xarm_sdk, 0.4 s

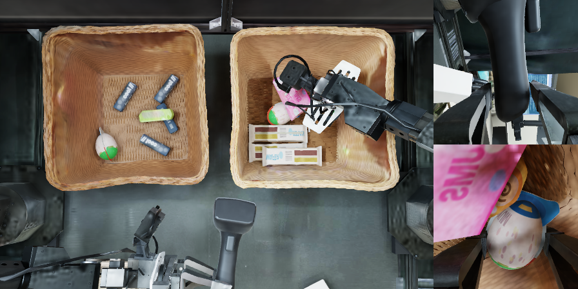R 247 -245 22, 8 -26 -96, 84 -51 21, 46. L -83 7 240, -1 -100 -2, -1 -2 100, 37. Camera 115 20 801, 5 0 -100, 1 -100 0
right.set_servo_cartesian([247.5, -245.1, 22.1, 168.0, 10.3, 56.6])
right.set_gripper_position(628)
left.set_servo_cartesian([-83.4, 7.0, 239.6, 91.0, -0.3, -0.4])
left.set_gripper_position(501)

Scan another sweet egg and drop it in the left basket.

right.set_servo_cartesian([235.6, -233.9, 66.5, 168.4, 8.5, 58.0])
right.set_gripper_position(6)
left.set_servo_cartesian([-83.3, 7.2, 239.5, 91.0, -0.3, -0.4])
left.set_gripper_position(0)
